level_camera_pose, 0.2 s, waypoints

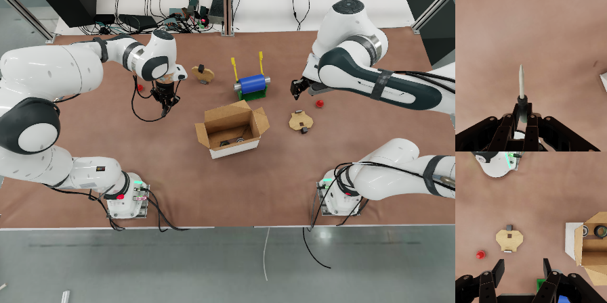R 296 725 463, 3 100 -8, -97 1 -26, 65. L -307 868 497, -24 94 -24, 93 15 -32, 16. Camera 1051, -1 95 30, 100 1 0
R574681366503600492403501474065 L423717374476594476593515468016

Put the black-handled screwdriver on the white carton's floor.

R575681366506600495403504476065 L432712373474595484591518463000
